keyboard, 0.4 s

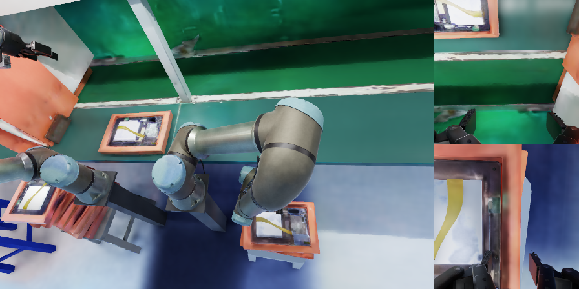R 79 1121 282, 0 100 0, 8 0 100, 50. L -748 463 709, 5 88 48, -99 -1 12, 88. Camera 1612, -17 86 49, 98 19 0

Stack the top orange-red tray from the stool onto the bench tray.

R> a1 f3
